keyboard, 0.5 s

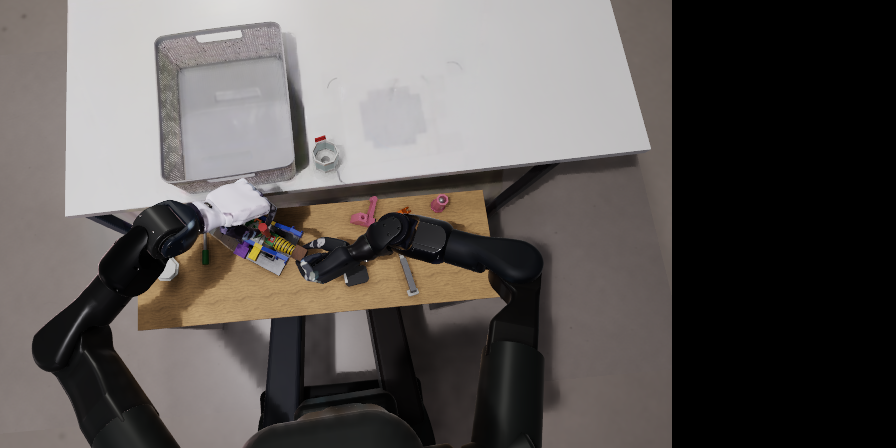R -78 1014 166, -58 74 33, -39 11 -92, 28, tips -55 90 160, -59 137 172, -48 91 112, -66 101 104, -85 106 97. L -143 896 198, 21 96 -20, 73 -2 68, 15, tips -5 98 162, -6 142 168, 13 109 112, 26 107 111, 47 108 113. Camera 1061, -1 97 22, 100 1 0

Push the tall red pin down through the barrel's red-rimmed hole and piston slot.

R> x28 L> x15
